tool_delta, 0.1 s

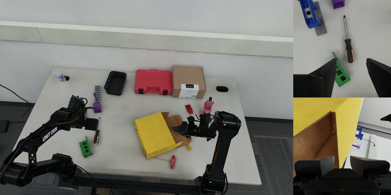R 185 991 427, -91 33 26, -38 -92 -14, 32. L -318 896 409, 3 94 33, 99 1 -12, 40. Camera 1136, 2 84 55, 100 -2 0

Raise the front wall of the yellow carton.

R499495504498499501498 L500500500500500500501
